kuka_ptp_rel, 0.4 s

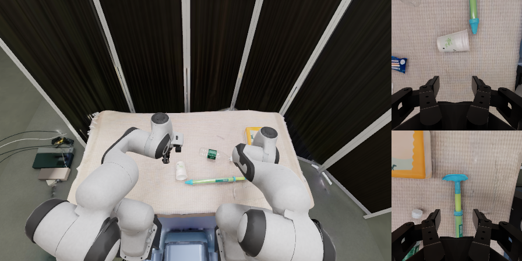R joints -5 -33 -10 -168 -7 135 30, 307 -323 179, 0 0 -100, -99 -12 0, 50. L joints -9 -35 -15 -160 -10 126 28, 312 120 228, 0 0 -100, -100 -4 0, 50. Camera -174 -37 1191, 57 2 -82, 6 -100 2

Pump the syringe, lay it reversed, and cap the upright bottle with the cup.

R: PTP_REL {A1 -1.07, A2 3.26, A3 -2.28, A4 -1.43, A5 -1.36, A6 5.19, A7 -3.26}
R: GRIP(50.0)
L: PTP_REL {A1 -2.49, A2 6.61, A3 -6.17, A4 0.55, A5 -2.59, A6 6.27, A7 -7.65}
L: GRIP(50.0)
